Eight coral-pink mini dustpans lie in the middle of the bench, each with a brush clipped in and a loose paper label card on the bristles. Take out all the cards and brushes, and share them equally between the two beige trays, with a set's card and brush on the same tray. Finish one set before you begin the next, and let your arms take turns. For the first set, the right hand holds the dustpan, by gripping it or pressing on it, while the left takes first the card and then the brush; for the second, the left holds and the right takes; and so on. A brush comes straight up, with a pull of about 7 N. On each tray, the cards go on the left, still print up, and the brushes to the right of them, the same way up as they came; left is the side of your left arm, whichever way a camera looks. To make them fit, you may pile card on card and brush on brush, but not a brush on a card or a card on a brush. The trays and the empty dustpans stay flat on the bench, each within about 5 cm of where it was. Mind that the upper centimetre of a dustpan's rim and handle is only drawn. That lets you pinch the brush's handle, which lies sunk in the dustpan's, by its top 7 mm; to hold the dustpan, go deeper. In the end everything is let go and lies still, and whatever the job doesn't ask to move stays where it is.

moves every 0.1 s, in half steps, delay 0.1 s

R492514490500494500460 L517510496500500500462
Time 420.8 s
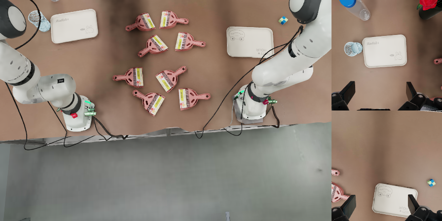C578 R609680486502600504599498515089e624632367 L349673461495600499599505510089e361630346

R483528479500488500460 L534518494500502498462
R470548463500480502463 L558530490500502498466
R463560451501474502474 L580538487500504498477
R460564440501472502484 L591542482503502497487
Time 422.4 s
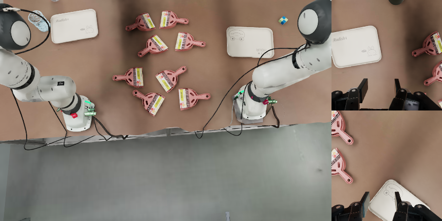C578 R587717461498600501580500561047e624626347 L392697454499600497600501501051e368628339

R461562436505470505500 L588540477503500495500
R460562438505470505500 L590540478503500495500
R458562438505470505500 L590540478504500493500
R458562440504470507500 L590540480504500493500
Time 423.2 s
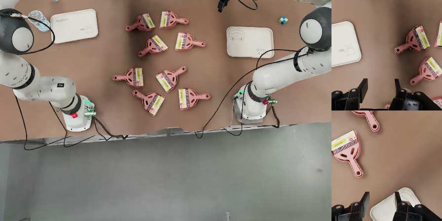C578 R575738445495600500558502582047e623626343 L417710448502600498600498497051e372629338

R459562444507470506500 L596548489501502494500
R461564444504472507500 L594546489501502494500
R462566447504472507500 L594546489501500494500
R463568451505474505500 L591546490501500494500
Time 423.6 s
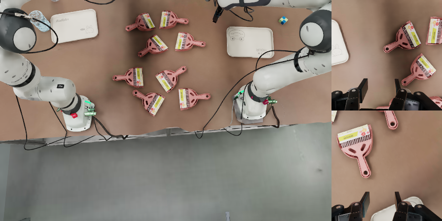C578 R569748436494600501545502589047e622626343 L430717446504600498600496495051e374630341

R462574455505474505500 L591546490501500494500
R461578459503476505500 L591546492501502496500
R462580461503476505500 L591546492
R465584466503478505500 L590546494503502497500
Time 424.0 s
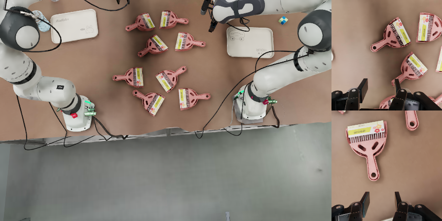C578 R564759429493600502533501595047e620626345 L443724443506600497600494493051e376631345

R467586469503480505500 L592544497
R471590476503484505500 L591542499503502497500
R474592481501486504500 L593542499
R482574489501490504500 L595540501503502497500
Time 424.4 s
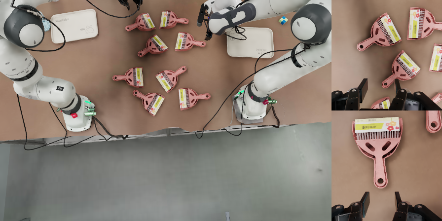C578 R559773424492600502522500597047e616628353 L457732439508600497599492491051e379634350

R486556497501494504500 L597540502503502497500
R489532501 L598542502501502496500
R491512504 L598542504501502496500
R491502504 L600542505501502494500
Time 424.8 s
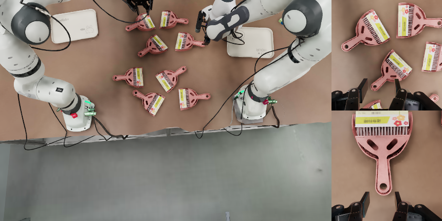C578 R559781422491600501520501598047e613630359 L467738437508600496599491489051e383637355

R493496504 L600542505503502495500
R493496504 L600542503503502495500
R493496504 L601542501
R493496502 L603542502503502497500
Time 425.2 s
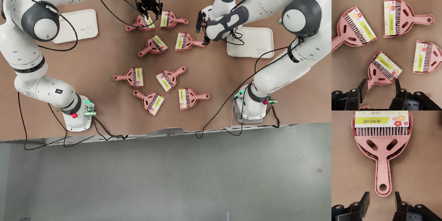C578 R558781423490600502520500598047e612630359 L481745435510599496598489486051e389642361

R496498501 L602544503503502497500
L602546505503502495500
L600548505501502494500
L597552506
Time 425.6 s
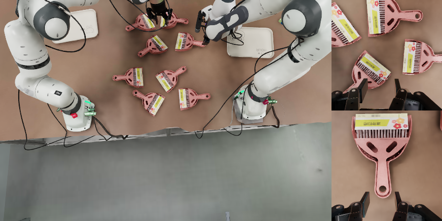C578 R558781423490599502520500598047e612630359 L493751433512599496598488484051e394648366

L595554508503502497500
L593560509
L593562509505500495500
L586568510503500495500
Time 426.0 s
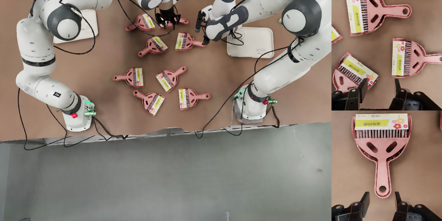C578 R558781423490599502520500598047e612630359 L504760430513599495597487482051e401656370

L580570510
L561552513
L551548517
L545542518507498498500
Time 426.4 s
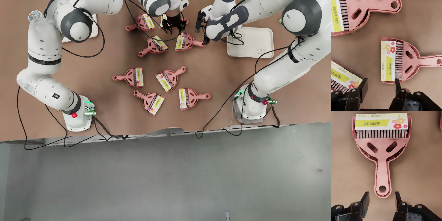C578 R558781423490599502520500598047e612630359 L513770429514599494597485481051e407664373

L541540517507500498500
L535534515507500498500
L531530514
L525526515
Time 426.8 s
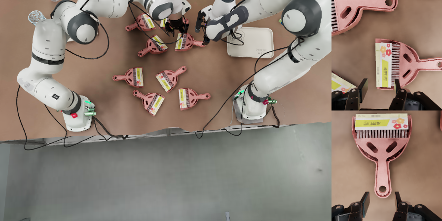C578 R558781423490599502520500598047e612630359 L516776429515599494597485480051e410669374

L521522516
L519520515
L519518515
L519518515
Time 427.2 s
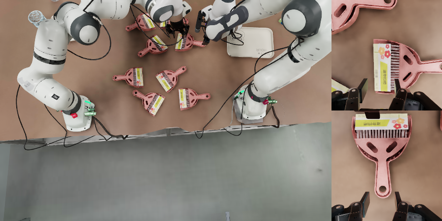C578 R558781423490599502520500598047e612630359 L517780429515599494597484480051e411671375

L519518515
L519512513
L517506513
L517502515
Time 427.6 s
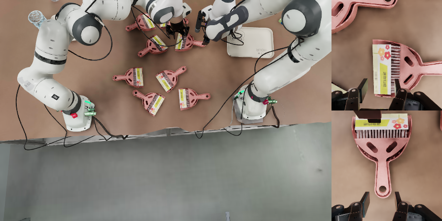C578 R558781423490599502520500598047e612630359 L518782429515599494597484480051e412673375

L515498514
L515498514
L513498514
L512500509
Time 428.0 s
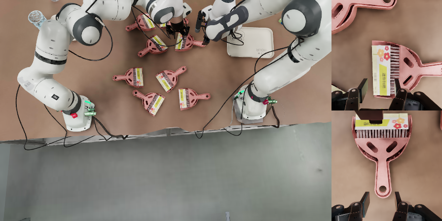C578 R558781423490599502520500598047e612630359 L518782430515599495597484480051e412674375

L509502506
L505502503
hold
hold
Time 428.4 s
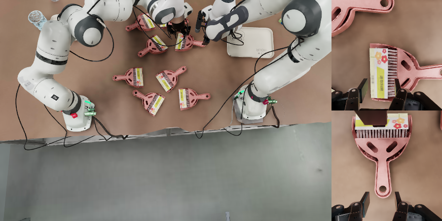C578 R558781423490599502520500598047e612630359 L520782431515599497597485480051e413674375

hold
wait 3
R500518500 L496516499
R502534500 L496532499
R502536500 L496532499
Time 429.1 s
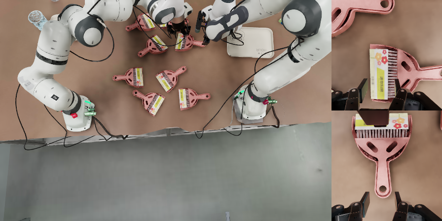C578 R558781423489599502520500598047e612630359 L520783431515599497597485481051e413675375

R500544500498498500500 L496536499
R499546504 L496534499
R497546505 L498530500
R496544507 L498524500
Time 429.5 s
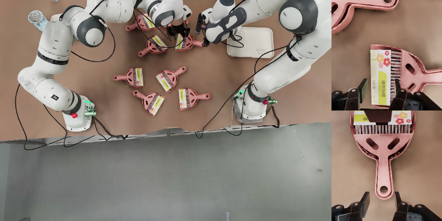C578 R558785422489599502520500598047e611632362 L519788431515599497597484481051e414677376

R498534508 L498516500
R496530509 L500508500
R495528511
R495528511
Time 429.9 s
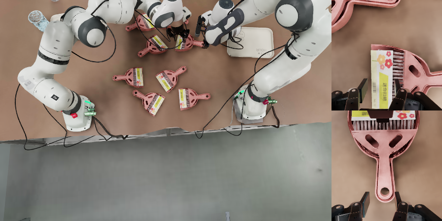C578 R559789421489599502520501598047e609633365 L519791431515599497597484481051e414679376

R495532513
R495530513
R495526513
R497520514
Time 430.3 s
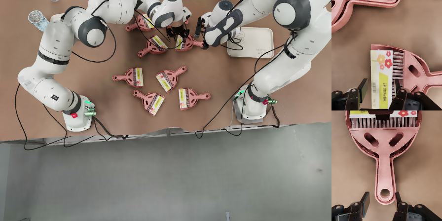C578 R559791421489599502520501598047e608634367 L519791431515599497597484481051e414679376

R497516514
R497512514
R495512513
R495512513
R497512512
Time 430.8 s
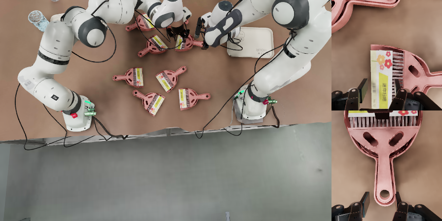C578 R558792422489599502520501598047e607635369 L519791431515599497597484481051e414679376

R498510510
R499506506
hold
hold
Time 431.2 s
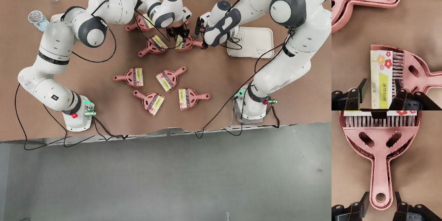C578 R558794423490599501519501598047e607636370 L519791431515599497597485481051e414679376

R500496498
R500496498
R500496498
R500496498
R500496498
R500496498
R500496498
R500496498
R500496498 L500506500
R500496498 L500512500
R500496498 L500516500
R503496497 L500518498
R503498497500500500460 L502520499
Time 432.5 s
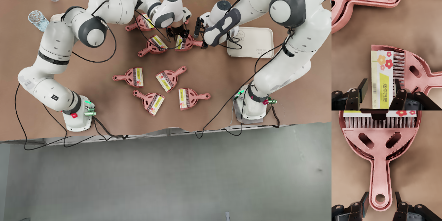C578 R558794423489599502519500598047e607636371 L519791431515599497597485480051e414679376

R503498497500500500460 L504520499
R503500495500500500460 L504516499
R503500497500500500467 L504512501
R501500496500500500476 L504508501
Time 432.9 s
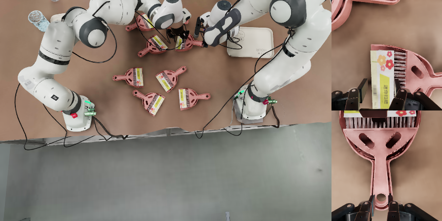C578 R558793423490599502519500598024e607636370 L519793431515599497597485480051e415680376

R500500498500500500476 L503508503
R500500498500500500476 L503508503
L501508502
L501506502
L501504502
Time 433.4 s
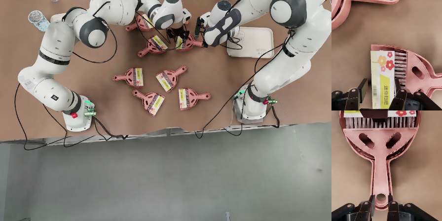C578 R558793423490599502519500598024e607636370 L519794431515599497597485480051e415680376

hold
hold
hold
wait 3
L500502498498498500460
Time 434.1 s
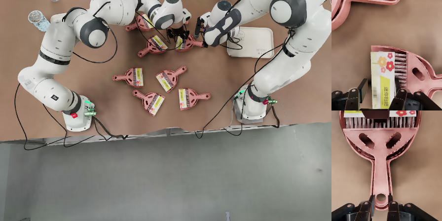C578 R558793423490599502519500598024e607636370 L519794431515599497597485480051e415681376

L500500498498498500460
L499502498498498500460
L497502497498500501460
L497502497498500501461
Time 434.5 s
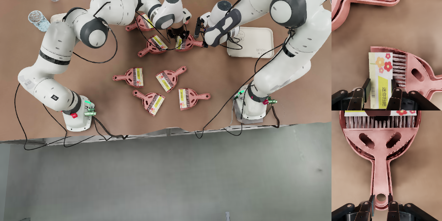C578 R558793423490599502519500598024e607636370 L520794431516599497597484481039e415681376

L497500497498500501461
L497480497
L497460495
L484434498
L469410498498498501490
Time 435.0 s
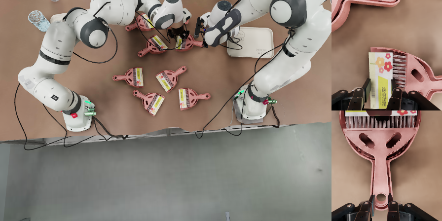C578 R558793423490599502519500598023e607636370 L520793432516599497597484481039e415680376

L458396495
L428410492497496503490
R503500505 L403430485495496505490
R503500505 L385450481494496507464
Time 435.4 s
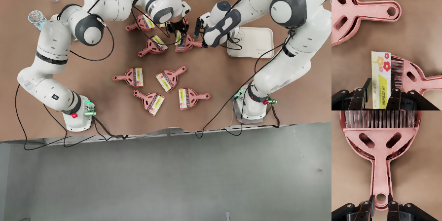C578 R558793422490599501518500598023e607636370 L517784436516599499597484482032e412675376

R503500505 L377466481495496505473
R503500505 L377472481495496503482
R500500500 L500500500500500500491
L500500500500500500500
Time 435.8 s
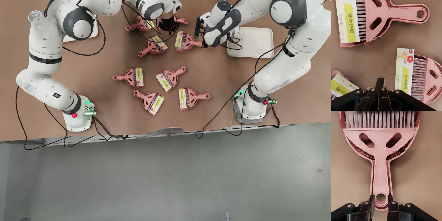C578 R558793422489599502518500598023e607636370 L501782438513599498598487486000e405667376

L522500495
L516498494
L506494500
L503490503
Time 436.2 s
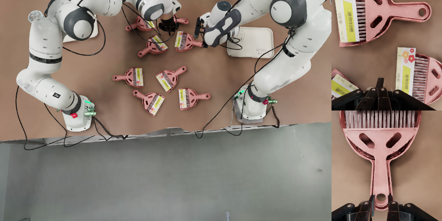C578 R558793422489599502519500598023e607636370 L504783437513599498598487485000e405667376

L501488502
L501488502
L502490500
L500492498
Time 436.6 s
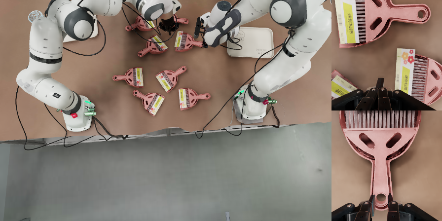C578 R558793422489599502519500598023e607636370 L504782438514599498598486485000e405667376

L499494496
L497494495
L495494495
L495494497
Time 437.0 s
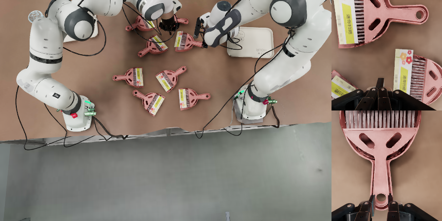C578 R558793422489599502519500598023e607636370 L504782438514599498598486485000e406667376

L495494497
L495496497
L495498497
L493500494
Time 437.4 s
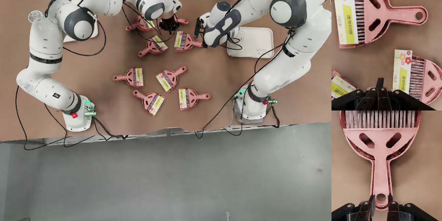C578 R557793422490599502519500598023e607636370 L505782438514599498598486485000e406667376

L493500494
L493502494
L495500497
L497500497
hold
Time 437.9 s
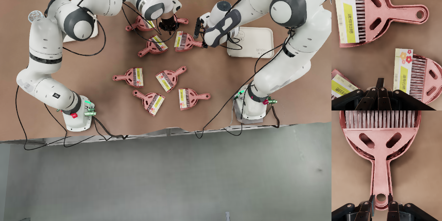C578 R558793422490599502519500598023e607636370 L504782437514599498598486485000e405667376

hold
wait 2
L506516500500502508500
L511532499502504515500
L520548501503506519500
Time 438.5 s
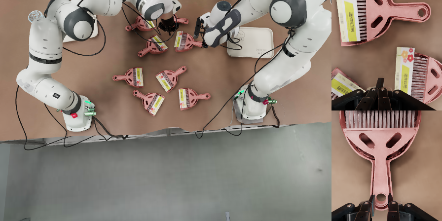C578 R558793422490599502519500598023e607636370 L502783436510599497598490484000e407668375

L531560506505506522500
L533568515506504518500
L529570522505500512500
L524562527505496505500
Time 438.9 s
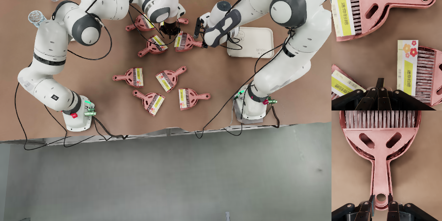C578 R558793422490599502519500598023e607636370 L504787433502600497598498480000e412671374

L517550529505496503500
L513538528506494501500
L514528526506496501500
L517522521506496501500
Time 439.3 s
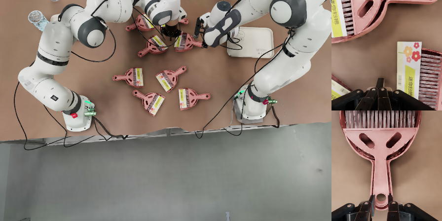C578 R558793422490599502519500598023e607636370 L505793434500600497598499480000e414676375

L522518520506496501500
L527518517506496501500
L531518516506496501500
L527520517506496501500
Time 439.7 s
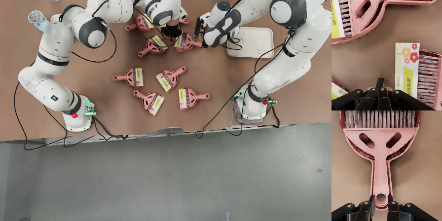C578 R558793422490599502519500598023e607636370 L506793434500600497598499480000e415677375

L527520517506496501500
L527520517506494501500
L524520519506494501500
L524520519506494501500
